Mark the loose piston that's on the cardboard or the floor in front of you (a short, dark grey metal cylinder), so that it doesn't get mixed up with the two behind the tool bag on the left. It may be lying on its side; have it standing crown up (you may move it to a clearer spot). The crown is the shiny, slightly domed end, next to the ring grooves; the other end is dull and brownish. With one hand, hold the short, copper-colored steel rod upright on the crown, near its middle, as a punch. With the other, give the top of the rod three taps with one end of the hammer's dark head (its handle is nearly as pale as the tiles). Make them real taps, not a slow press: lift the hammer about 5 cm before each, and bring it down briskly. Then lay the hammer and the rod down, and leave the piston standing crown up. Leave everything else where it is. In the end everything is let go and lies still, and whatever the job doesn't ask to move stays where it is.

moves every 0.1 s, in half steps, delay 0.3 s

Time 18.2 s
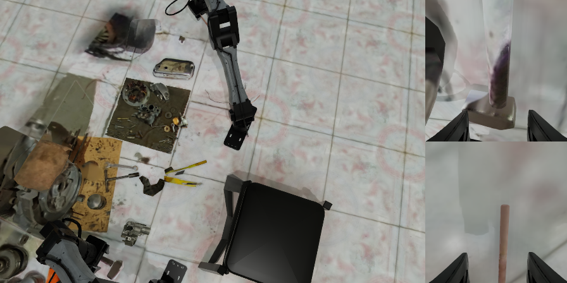C572 R485760478496598517581493559046 L409754226514595473537520591048

R525524488490508497495 L502516495498498494500
R540534487490512495495 L502530488496498491500
R537542485490512495494 L503544490494498485500
R525536492494508496500 L503556490493498481500
R507524502500504500491 L502558495494500485492
R500522504503502501493 L501554497496500491492
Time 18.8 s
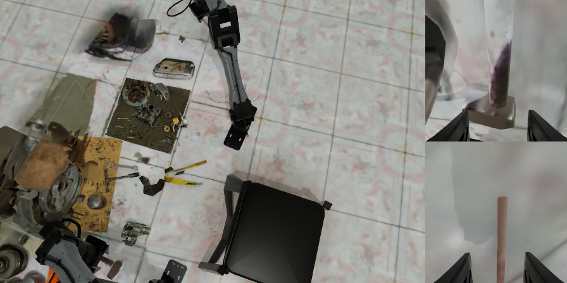C572 R488763476498599513582494557041 L409754225515595473536520591048

R499524503502502499491 L501548497499502496492
R501530504502502499494 L504550494
R503530503501502497484 L504546494498502494491
R504528505501502497487 L505542496498502494493
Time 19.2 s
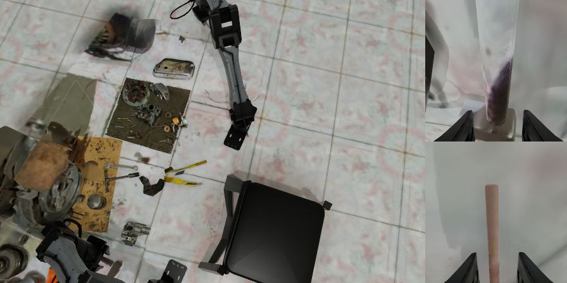C572 R490767476498599511583496555031 L409760225520594471536520591039

R506522504500502496479 L502534495498502494466
R506514504502502493485 L505530491498502494470
R507512502500502494493 L506522493500502494481
R506510500500502494493 L506516493500500494481
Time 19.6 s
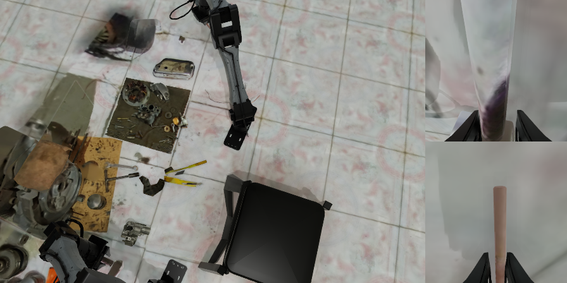C572 R489767475496599511583497556011 L408763225520594471536521591025

R504510499499502496493 L506518493500500494481
R501512497 L506518493500500494490
R501512497 L506518493500500494490
R500512496 L506518493500500494490
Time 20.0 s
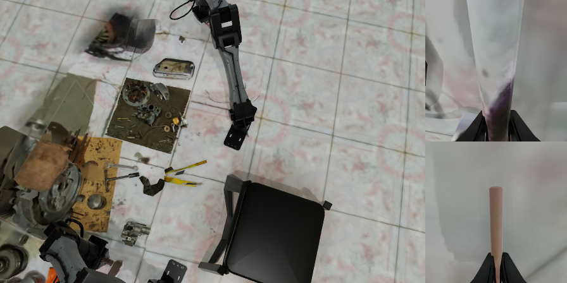C572 R490767476498599513583495555007 L408763225519594470536521591020

R500512496 L506518493500500494490
R500512496 L506516493500500494490
R500510496 L506518493500502494490
R502510495 L506518493500502494490
R502512495 L506518493500502494490
R500510496 L506516493500500494490
R500512494 L506518493500502494490
R500510494 L506516493500502494490
R502512495 L506518493
R502512495 L506518493500502494514
R502512495 L506520493500500494509
R500512494 L506524493500500494507
R500510496 L507530495498502494500
R500510496 L507530495498504494500
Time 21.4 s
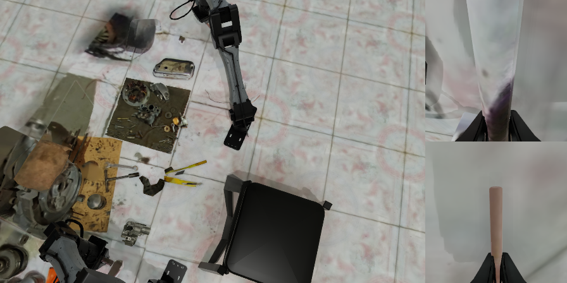C572 R490767476498599513583494555007 L408763225520594471536520591025

R502510495 L507528495496504495500
R502512495 L507524495
R502510495 L507520495
R502512495 L507518495
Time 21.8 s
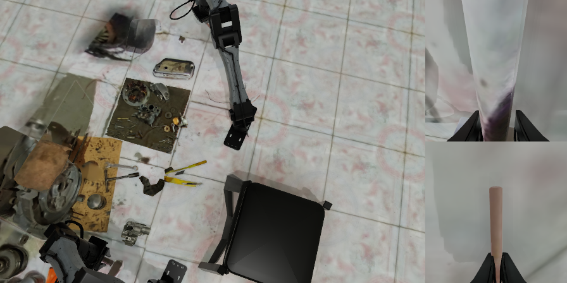C572 R490767476498599513583494555007 L408765224521594472535520592028

R502510495 L507518495
R502510495 L507518495
R502510495 L507516495499502496472
R500510496 L507512495496502495472
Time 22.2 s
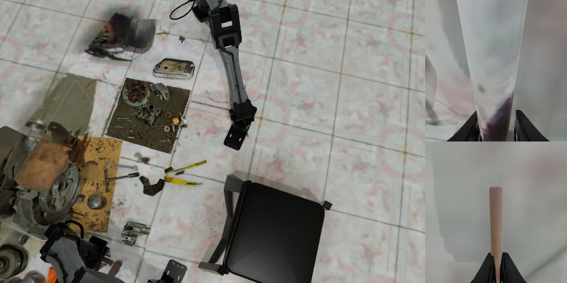C572 R490767476498599513583494555007 L408765224521594472535519592028

R500512496 L507510495498502494481
R502510495 L507508495499502496481
R502510495 L507508495498502494481
R502510495 L507508495
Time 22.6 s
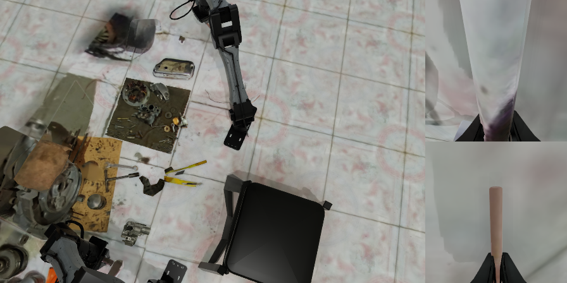C572 R490767476498599513584494555007 L408765224520594471536520591020

R502510495 L507508495
R502510495 L507508495
R502510495 L507508495
R502510495 L507508495
R503510497 L507506497
R505510496 L507506495
R503510497 L507506495
R502510495 L507506497
R502510495 L507506497
R502510495 L507506497
R503510497 L507506495
R504498494 L512492493497502497490
R505484491 L516476492496504500490
R508452482 L518444497498506512490
R511420472 L520412501502510521490
R514382447498498501493 L513372512512512542490
R513346430 L502342521520512561490
R502332411507490512493 L493334526530502570490
R490342397510482520493 L487340527534492570490
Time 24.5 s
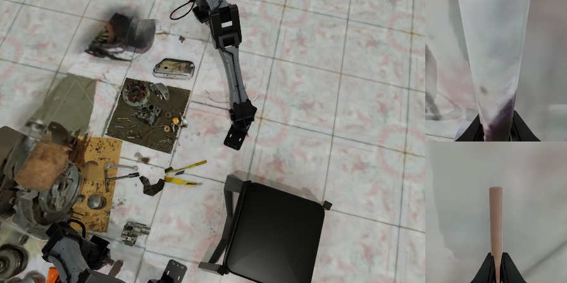C572 R491766474500599510584494554007 L409761225516595473538519591020

R466378380509470529493 L471358531548476563490
R438408376511456539493 L452364542565464561490
R411424372513444549493 L438370556584454555490
R396424371516438558493 L430368568598448552490
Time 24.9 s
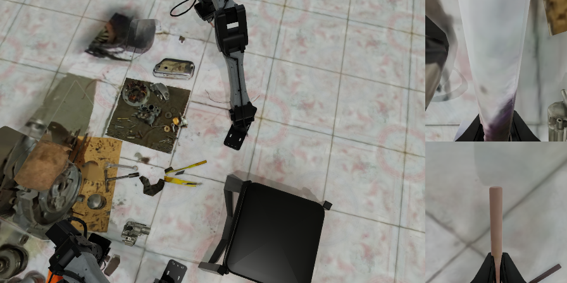C572 R494747460497599510583496556007 L412741230489599489536514592020

R388416368519434565493 L422360576608448552490
R386410362521432569493 L421352583613450552490
R384410357521432571493 L426346580616452553490
R382410353520430572493 L427334578618452555490
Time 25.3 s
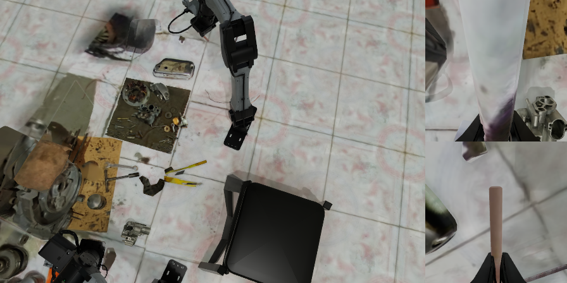C572 R487741439481598506570509570007 L410731233477597509518495598020

R385412350518430573493 L429318575623452557490
R387410349516430573493 L429296571627452560490
R392412345515432571493 L433296565624450559490
R393412342513434572493 L441296558623448557490
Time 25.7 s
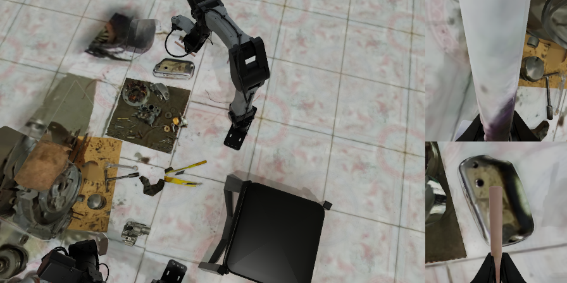C572 R471733413451587499537522590007 L405723239458582539490453588020

R397420341514442568493 L447306551622444553490
R397428343510448563493 L450308543620442549490
R400442344507460555493 L449314533613440548490
R398448349505470550493 L447314525607440548490
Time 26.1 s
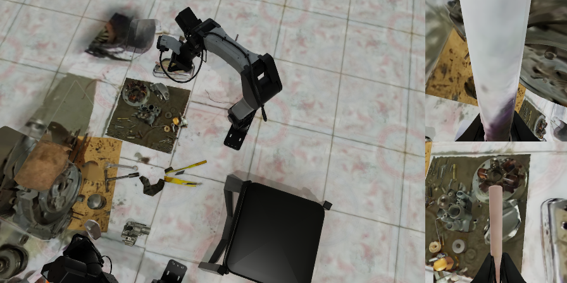C572 R457727387432571483500523597007 L401718245441562552471424558020

R398456351505478545493 L450324515592448548490
R396456360506486543493 L454336509578456547490
R392456366505490545493 L458336503568466546490
R389460370502492544493 L465338503559476546490
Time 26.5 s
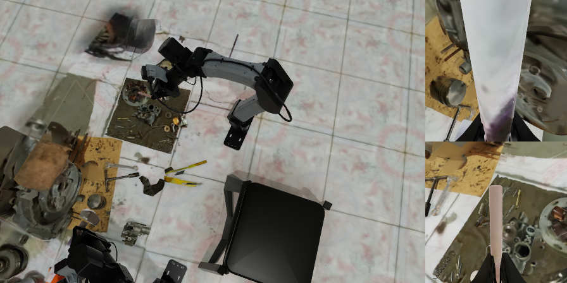C572 R444727359428559465471520593007 L400720251429550550460413530020

R389464370502494542493 L470334505555484547490
R389460365500494543493 L473332508553488548490
R387450360499492546493 L474334510551490549490
R381434355496490549493 L474334510549490549490
